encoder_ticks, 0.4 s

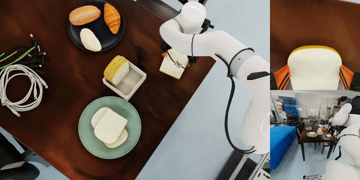R joints -22 -56 -116 5 -63 56, 703 -256 6, -1 9 -100, -98 -19 0, 97. Camera 558 249 1429, 15 -20 -97, -81 -58 0
1796,1410,727,2100,1332,2681,97

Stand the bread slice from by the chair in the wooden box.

1796,1423,689,2098,1284,2686,95
